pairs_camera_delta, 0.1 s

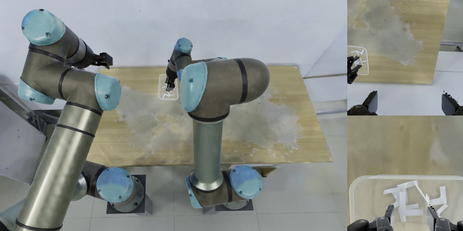R -33 -165 1183, -25 44 86, 6 90 -44, 48. L -277 -175 757, 0 3 100, -100 4 -1, 87. Camera 994, 0 -48 -88

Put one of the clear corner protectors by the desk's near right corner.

R: position x=-1 y=+2 z=+2 rotation rx=+0.1 ry=+0.0 rz=+0.0 grip=+1
